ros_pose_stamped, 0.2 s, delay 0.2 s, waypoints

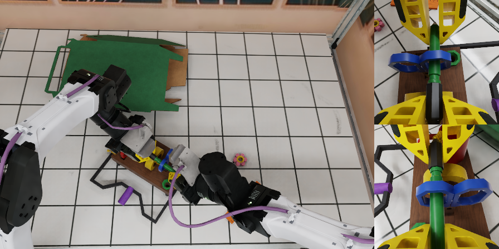R 236 -19 109, 46 66 -59, 82 -57 0, 11. L 283 48 120, -36 -62 -70, -81 58 -10, 14. Camera 1 -4 859, 44 -5 -90, -3 -100 5
right_pose: {position: {x: 0.2362, y: -0.0189, z: 0.1090}, orientation: {x: -0.791, y: -0.411, z: -0.401, w: 0.209}}
right_gripper: {position: 0.0108}
left_pose: {position: {x: 0.2829, y: 0.0480, z: 0.1200}, orientation: {x: 0.402, y: -0.829, z: 0.215, w: 0.324}}
left_gripper: {position: 0.0136}

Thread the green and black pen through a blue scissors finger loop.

right_pose: {position: {x: 0.2354, y: -0.0184, z: 0.1091}, orientation: {x: -0.792, y: -0.412, z: -0.398, w: 0.210}}
right_gripper: {position: 0.0000}
left_pose: {position: {x: 0.2830, y: 0.0480, z: 0.1200}, orientation: {x: 0.402, y: -0.829, z: 0.216, w: 0.324}}
left_gripper: {position: 0.0214}
